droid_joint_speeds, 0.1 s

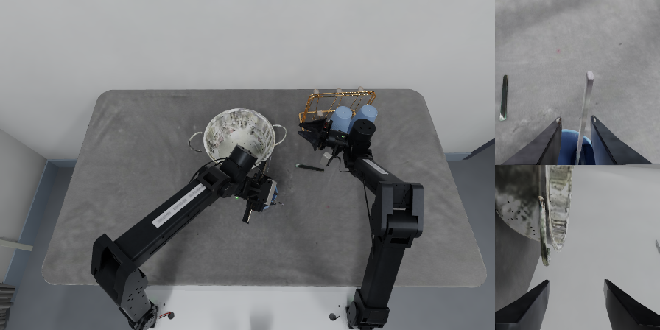R joints -3 129 85 38 -69 -101, 546 -168 151, 39 92 -6, -2 8 100, 43. L joints -39 107 91 -42 32 67, 303 -62 159, -2 -70 -71, -91 31 -29, 23. Camera 65 6 870, 44 1 -90, 0 -100 -1

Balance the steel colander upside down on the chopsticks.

[0.00, 0.00, 0.00, 0.00, 0.00, 0.00, 0.57, 0.10, -0.10, 0.07, -0.25, 0.06, 0.11, 0.76]
